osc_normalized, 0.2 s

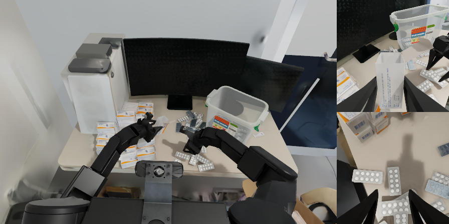R 518 -102 101, 26 48 -84, 91 -41 5, 47. L 553 46 216, 68 -67 -29, -72 -67 -15, 39. Camera -124 -22 945, 73 2 -69, 4 -100 1

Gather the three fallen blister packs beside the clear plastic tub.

[0.023, 0.028, -0.080, -0.088, 0.057, 0.038, 0.05, 0.000, 0.001, -0.003, 0.000, 0.000, 0.000, 0.27]
